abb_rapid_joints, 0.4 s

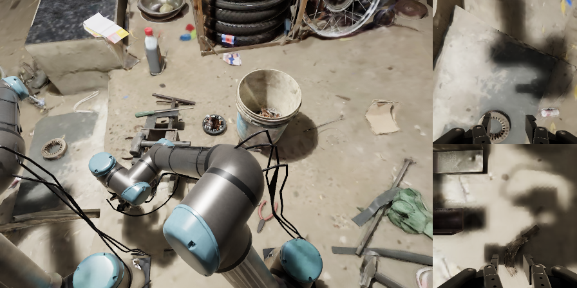R joints 141 -61 100 -130 -90 -32, 285 277 31, 1 0 -100, -99 12 -1, 38. L joints 119 -64 80 -106 -90 4, 507 723 181, -1 0 -100, -43 90 0, 51. Camera -120 -47 1004, 56 -2 -83, -7 -100 -2
T_ROB_R: MoveAbsJ [140.5,-60.8,100.1,-129.6,-90.3,-32.4], vmax, fine, tool0;
T_ROB_R: g_MoveTo 38.1;
T_ROB_L: MoveAbsJ [119.3,-64.2,80.1,-105.7,-89.8,4.4], vmax, fine, tool0;
T_ROB_L: g_MoveTo 50.7;

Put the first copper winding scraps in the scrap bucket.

T_ROB_R: MoveAbsJ [140.5,-60.3,100.3,-130.2,-90.3,-32.3], vmax, fine, tool0;
T_ROB_R: g_MoveTo 37.5;
T_ROB_L: g_MoveTo 50.6;
